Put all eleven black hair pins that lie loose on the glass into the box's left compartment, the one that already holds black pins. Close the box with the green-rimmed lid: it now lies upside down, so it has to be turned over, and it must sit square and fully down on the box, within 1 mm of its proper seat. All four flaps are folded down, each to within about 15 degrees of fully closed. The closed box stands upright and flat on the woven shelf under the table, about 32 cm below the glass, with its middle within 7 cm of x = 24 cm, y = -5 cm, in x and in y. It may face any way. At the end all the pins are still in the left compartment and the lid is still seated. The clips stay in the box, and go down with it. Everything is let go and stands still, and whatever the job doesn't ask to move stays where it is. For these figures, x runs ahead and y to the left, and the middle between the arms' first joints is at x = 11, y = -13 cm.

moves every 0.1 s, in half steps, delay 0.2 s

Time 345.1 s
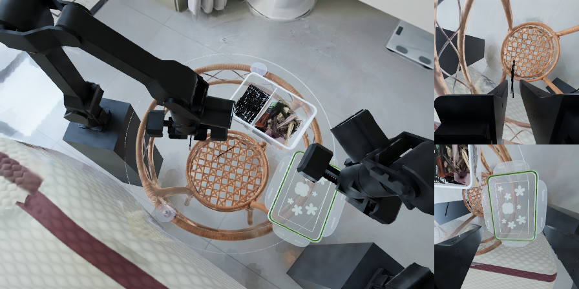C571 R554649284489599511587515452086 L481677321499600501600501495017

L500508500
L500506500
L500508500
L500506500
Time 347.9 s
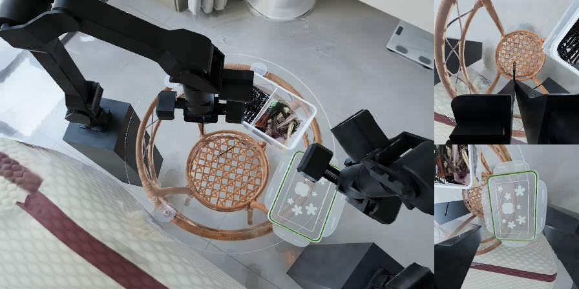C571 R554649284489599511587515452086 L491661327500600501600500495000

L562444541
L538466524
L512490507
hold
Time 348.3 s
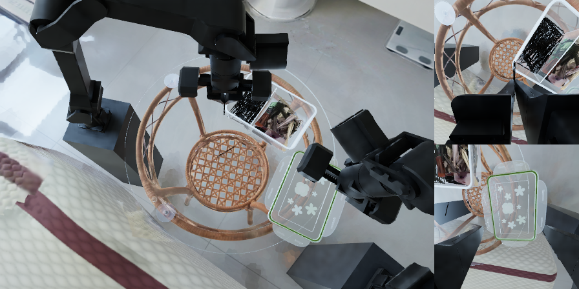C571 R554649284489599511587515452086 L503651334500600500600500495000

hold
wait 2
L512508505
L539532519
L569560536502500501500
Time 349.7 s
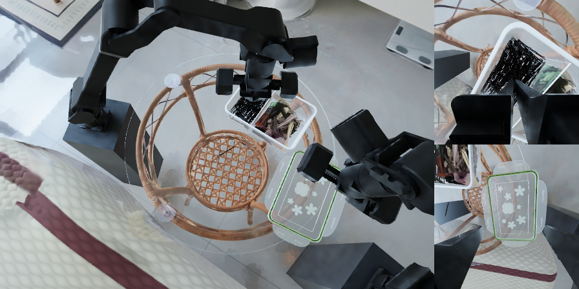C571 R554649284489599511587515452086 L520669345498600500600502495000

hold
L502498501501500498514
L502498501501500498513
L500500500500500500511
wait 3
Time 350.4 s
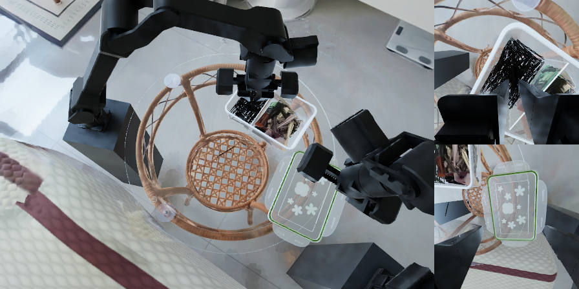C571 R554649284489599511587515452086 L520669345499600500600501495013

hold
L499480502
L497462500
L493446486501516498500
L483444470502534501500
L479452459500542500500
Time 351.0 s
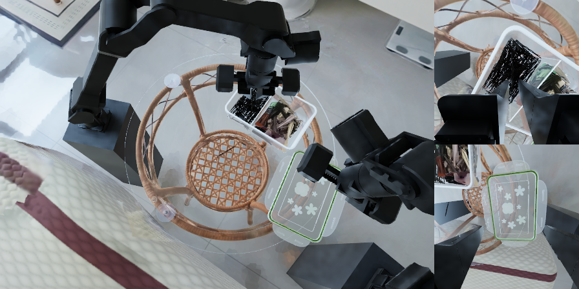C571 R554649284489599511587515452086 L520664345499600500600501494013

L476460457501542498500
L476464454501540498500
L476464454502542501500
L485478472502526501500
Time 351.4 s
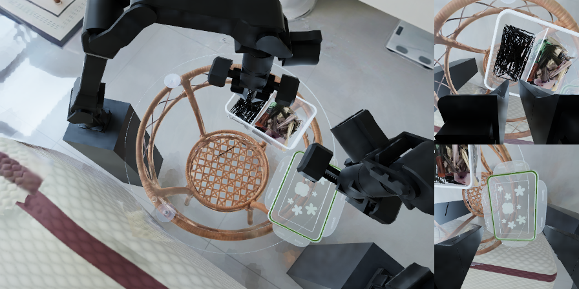C571 R554649284489599511587515452086 L516655337499600501594501467013

L496492492500508500500
hold
hold
hold
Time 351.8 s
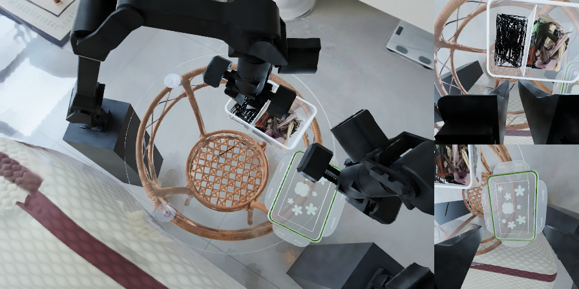C571 R554649284489599511587515452086 L514651332499600501588502453013

hold
L499510492500506500500
L494540466500524500500
L486574439501544498500
L474598421503556500500
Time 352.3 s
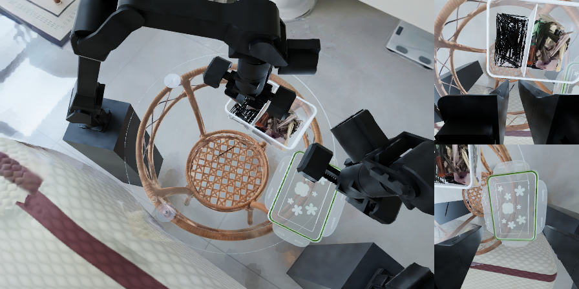C571 R554649284489599511587515452086 L514653331499600501587502451013

L462602421503558500500
L454588433502552501500
L466556459500536500500
L487522484498514499500
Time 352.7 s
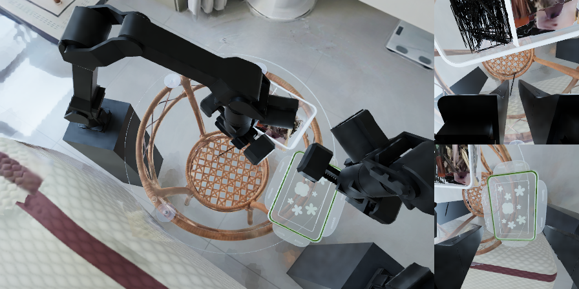C571 R554649284489599511587515452086 L508671316499600502563502422013

L500504497
hold
hold
hold
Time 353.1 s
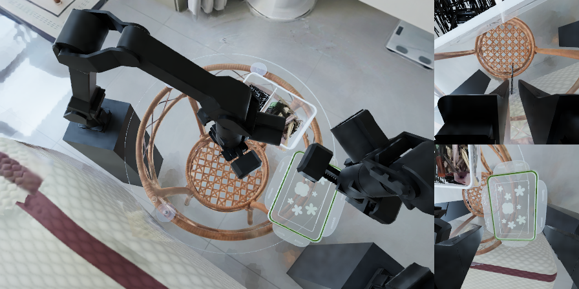C571 R554649284489599511587515452086 L505676313499600501554501416013

L498502499
L500506500
L499510502
L500508500
L498510499
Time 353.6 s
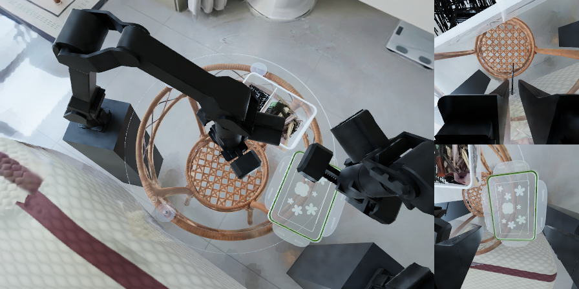C571 R554649284489599511587515452086 L505676313500600501554501416013

L498508499
L499510502
L499508502
L498508499
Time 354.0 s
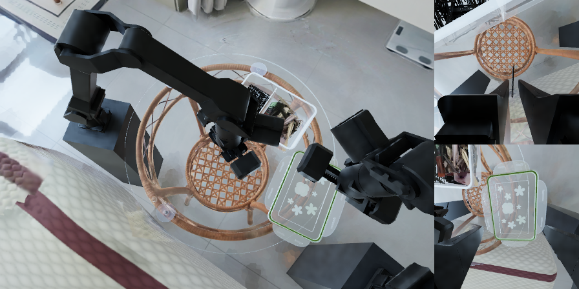C571 R554649284489599511587515452086 L505678313500600501554501416013

L498508499
L498508499
L499508502
L499510502
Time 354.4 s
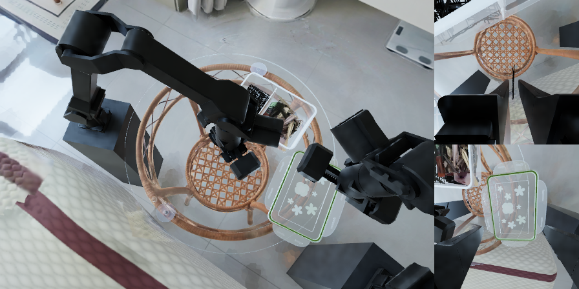C571 R554649284489599511587515452086 L505679313500600501554501416013

L500500500
L500500500
hold
hold
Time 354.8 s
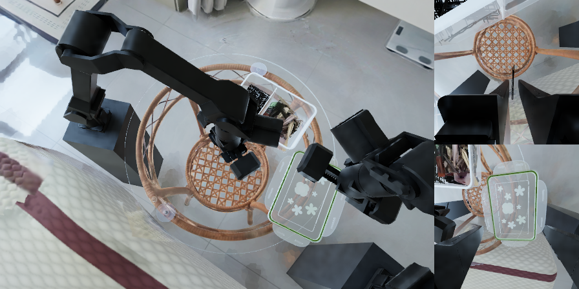C571 R554649284489599511587515452086 L505679313500600501554501416013

hold
hold
L500500500498500499487
L502500501498500499487
hold
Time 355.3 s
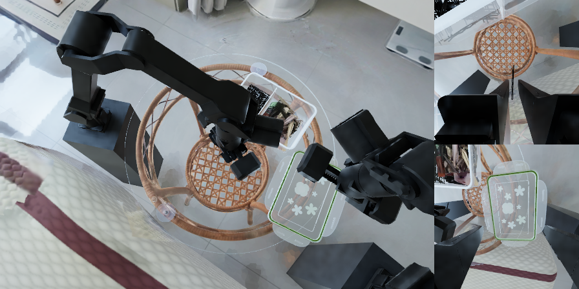C571 R554649284489599511587515452086 L505679313500600501554501416007

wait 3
L498490499
L498478499
L505438512
L512404526
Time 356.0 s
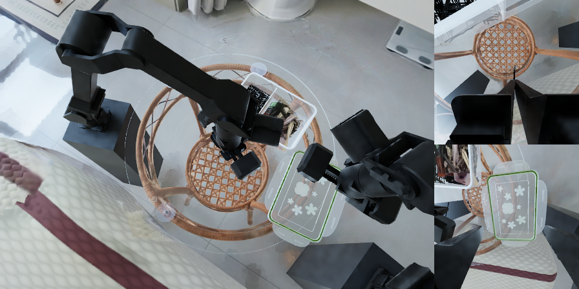C571 R554649284489599511587515452086 L505678313500600500555500416000

L521398546
L525408557503500500500
L535420571
L536428579
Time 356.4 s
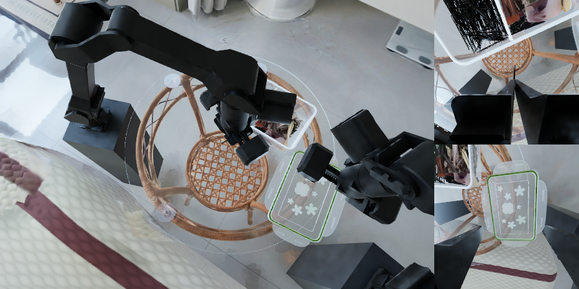C571 R554649284489599511587515452086 L508662319500600500555500416000

L523458550
L506484518
hold
hold
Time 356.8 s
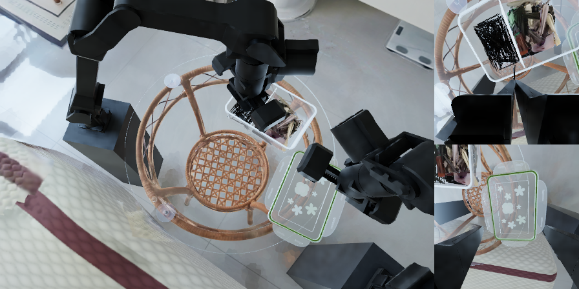C571 R554649284489599511587515452086 L513651330500600501554501416000

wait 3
L520536529
L550602586503500500500
L549624606
L523574560
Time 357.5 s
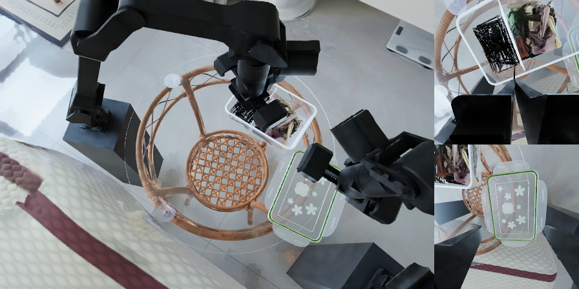C571 R554649284489599511587515452086 L518659337500600500555500416000

L507516514
L503498497
hold
hold
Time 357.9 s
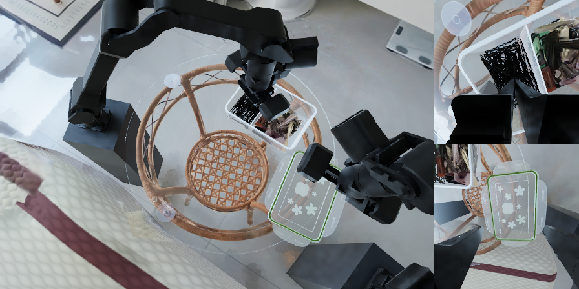C571 R554649284489599511587515452086 L520669344499600501554502416000

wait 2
L500500500500500500514
L498500499500500500513
L500500500500500500511
hold
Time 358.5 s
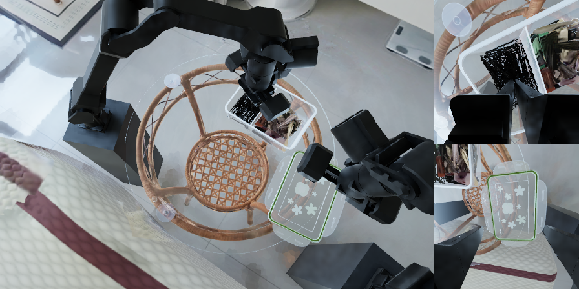C571 R554649284489599511587515452086 L521669345499600501554502416009

hold
hold
hold
L498480499
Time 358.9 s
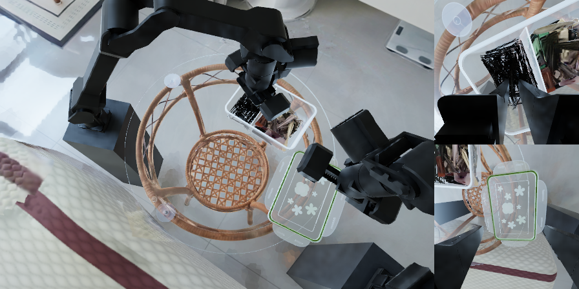C571 R554649284489599511587515452086 L521669345499600501554502416013

L498460499
L498428499500500500516
L497410500500500500516
L482402503499490486508
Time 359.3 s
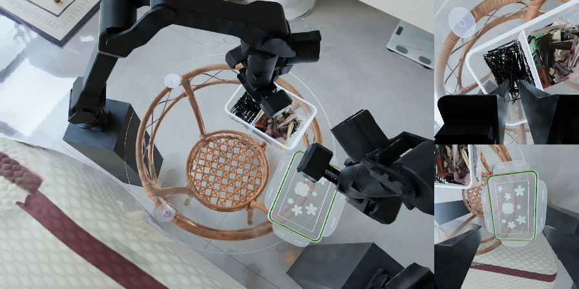C571 R554649284489599511587515452086 L521663345500600501554501416018

L465408505496478476500
L455416504494474469500
L452420502494474469500
L448430500494474469500
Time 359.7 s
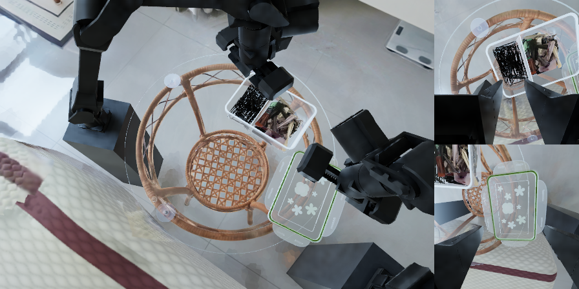C571 R554649284489599511587515452086 L517645345510599501562494421030

L444432498493474468500
L442440498490476468500
L439444496490478468500
L459466497494484479500
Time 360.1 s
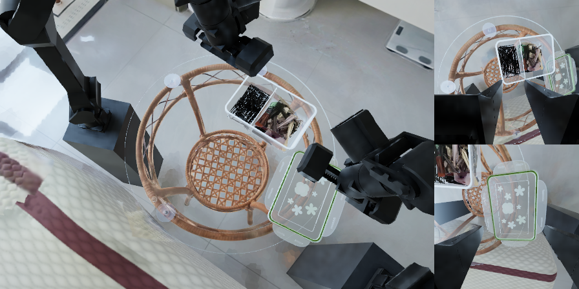C571 R554649284489599511587515452086 L505628345534594500572474436030

L478482498496492489500
L487496500498496496500
L490494499498496496500
L491494498498496496500
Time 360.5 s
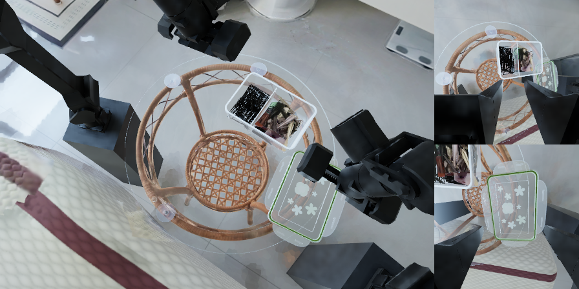C571 R554649284489599511587515452086 L499623345544590500574465442030

L490496499498496496500
L492496501498498496500
L491496498498498496500
L491494498
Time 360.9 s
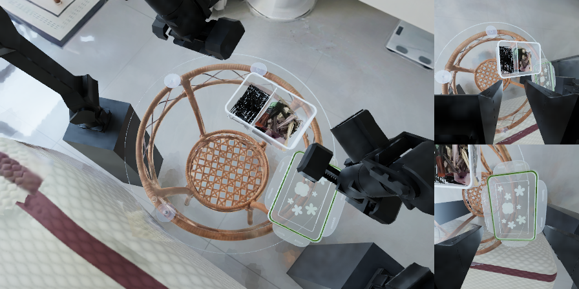C571 R554649284489599511587515452086 L497622345546589500574462445030

L493496499498496496500
L493496499
L490496499498498496500
L490494499499498494500
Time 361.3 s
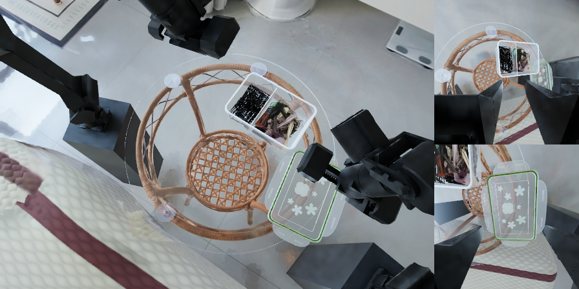C571 R554649284489599511587515452086 L496621344548588500574459446030

L490496499
L494498501500498497500
hold
hold
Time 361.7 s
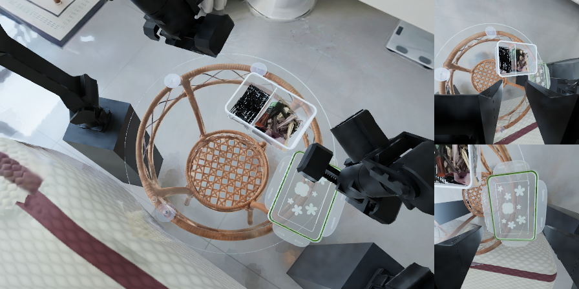C571 R554649284489599511587515452086 L495620344551586500573457447030

hold
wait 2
R492506506498500499500
R471528520494496495500
R449558533491494489500
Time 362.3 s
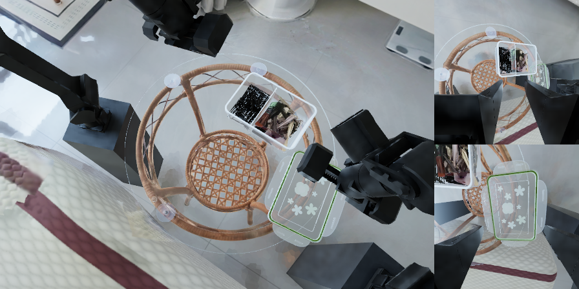C571 R554650284489599510587514452086 L494620344552586501573456447030

R433584540487492487500
R431598533487492487500
R440592523489492488500
R461566512494494492500
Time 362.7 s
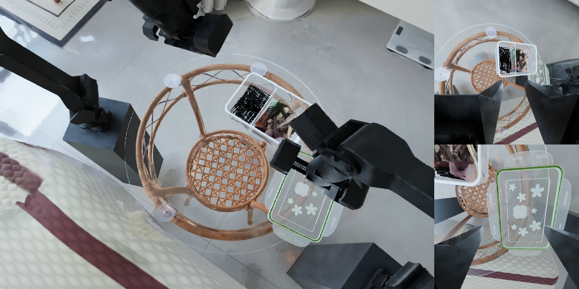C571 R544662290496600503590505456086 L494620344551586501573456448030

R483528504
R497506500
hold
hold
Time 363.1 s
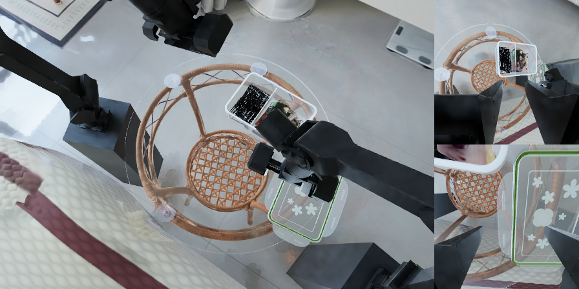C571 R537673292500600499591500459086 L494620344551586501573456448030

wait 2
R502504501501502498460
R499506502500500500460
R502508501500500500460
R500510500500500500476
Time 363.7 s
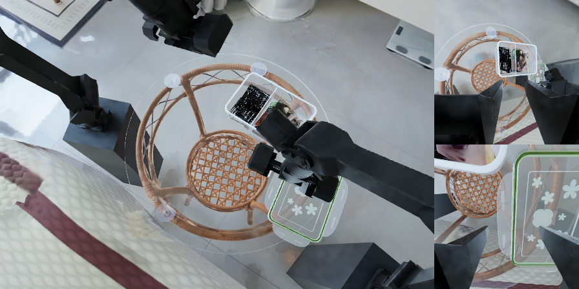C571 R537673292500600500591500458050 L494620344551586501573456448030

R501512498
R500514500
R500518500
R500518500
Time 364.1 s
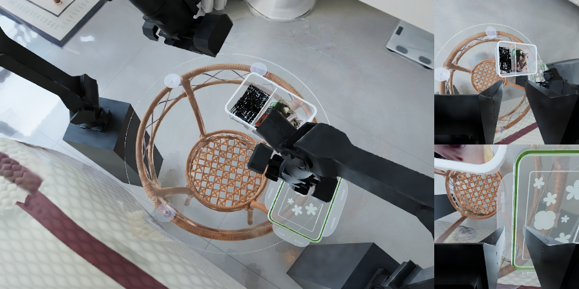C571 R537675292500600500591500459025 L494620344551586501573456448030

R501512498498500499475
R501504498498500499475
R500502500500500500488
hold
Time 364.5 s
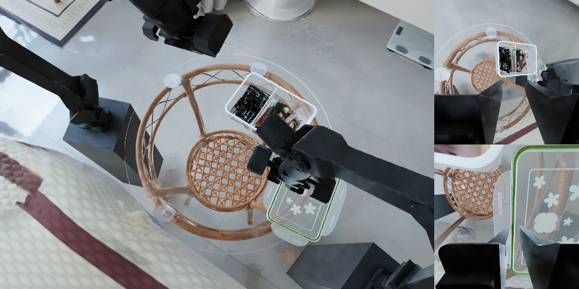C571 R537677292500600500591500459001 L494620344551586501573456448030

hold
hold
R501492490
R500478484
R503440471
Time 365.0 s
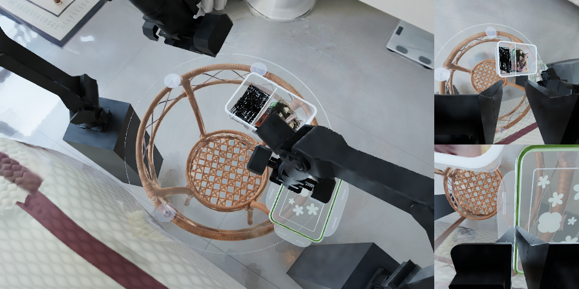C571 R537677292500600500591500459001 L494620344551586501573456448030

R504408464
R491388461500492500500
R481388461500484500500
R484430476499488502500
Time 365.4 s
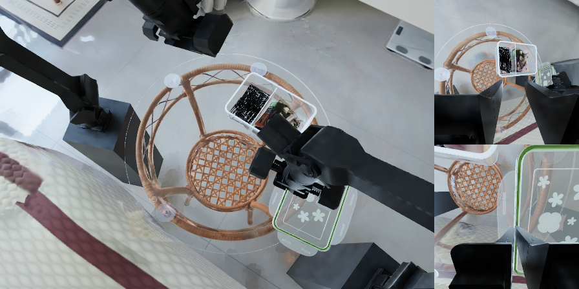C571 R537664287501600500591499459001 L494620344551586501573456448030

R496478492
hold
hold
hold
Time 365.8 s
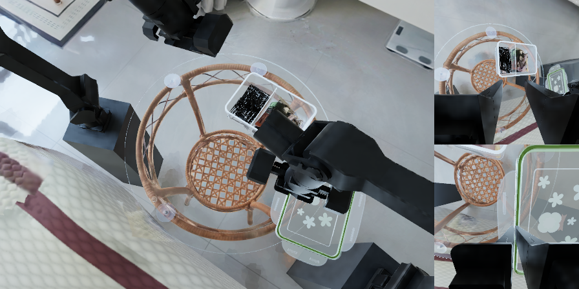C571 R535653283500600499594499465001 L494620344551586501573456448030

hold
R500498500
R496496502503494500500
R494494501504484501500
R492492501507474501500
R486486501510468503500
R482482500512462505500
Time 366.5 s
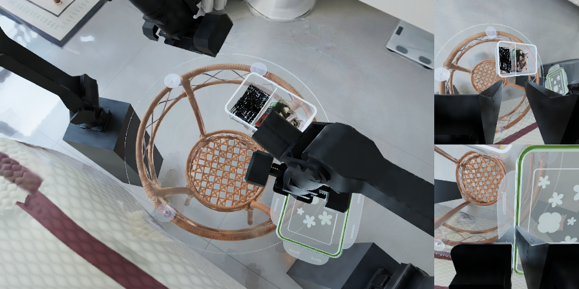C571 R534652283500600501596500472001 L494620344551586501573456448030

R482480500513456503500
R480478499516450503500
R479474501519448503500
R476472498519444503500
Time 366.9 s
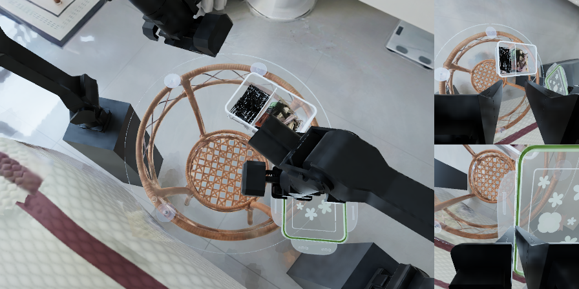C571 R531649282496600508600504499001 L494620344551586501573456448030

R474470497520440501500
R473470495521438499500
R474468497523438498500
R474466494525438498500
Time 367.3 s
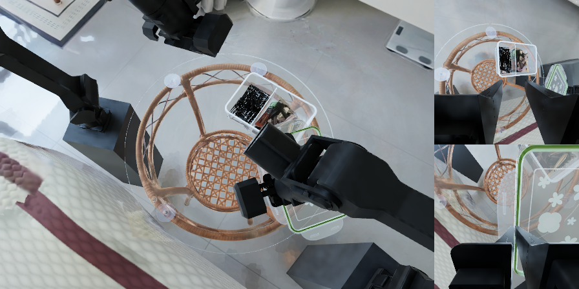C571 R527644282490598517592503539001 L494620344551586501573456448030

R475464492525438498500
R475462492527440496500
R475462492527442496500
R476462491528444495500
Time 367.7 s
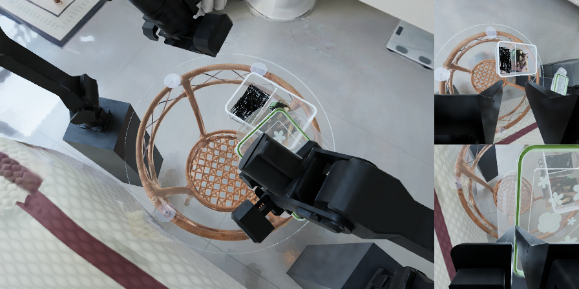C571 R522638281481595526567493574001 L494620344551586501573456448030

R479466491526446493500
R481466492525452495500
R482468490525456495500
R485468490524460496500
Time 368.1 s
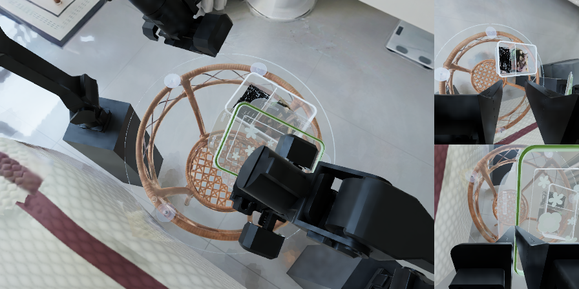C571 R518632279473590533533476591001 L494620344551586501573456448030

R488472493521466497500
R490478494518472494500
R492480494515476494500
R494486495510482498500
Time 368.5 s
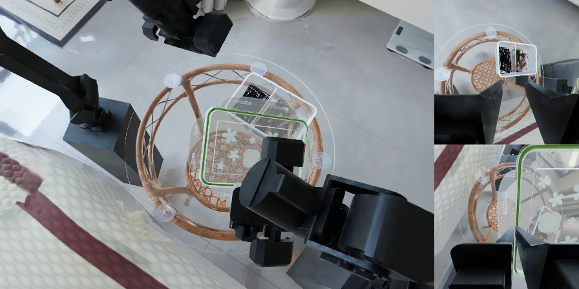C571 R515627278466586538507462592001 L494620344551586501573456448030

R497490497506490499500
R500496500
hold
hold
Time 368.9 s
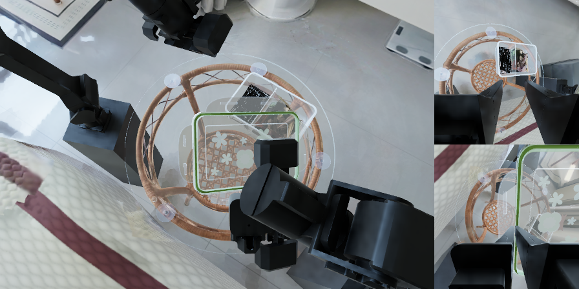C571 R514624277464585539496457590001 L494620344551586501573456448030

hold
R500496500
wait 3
L512494489497502495500
L538478464494508479500
L565458429488516464500
L575442401483524455500
L566432386479528454500
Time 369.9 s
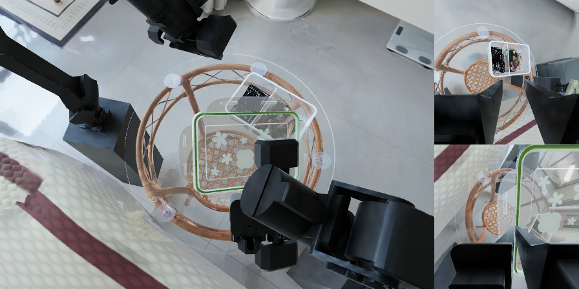C571 R514624277463584539496457590001 L499618339559581496567449446030

L546438395478526461500
L523456428485518474500
L509480471493508489500
L501496493
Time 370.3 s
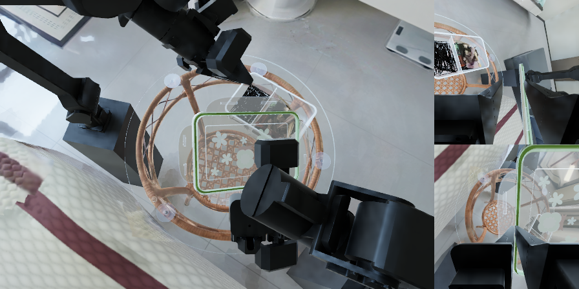C571 R514624277463584539496457590001 L511606319577559475540426446030

hold
hold
hold
hold
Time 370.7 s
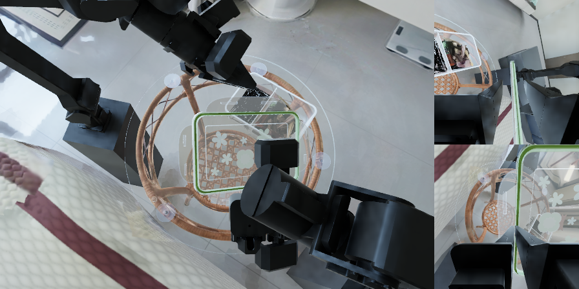C571 R514624277464584539496457590001 L512604317578556473537424447030

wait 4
L504508493
L507514482
L507514482
L510514485
L510514482499498502500
L507512485
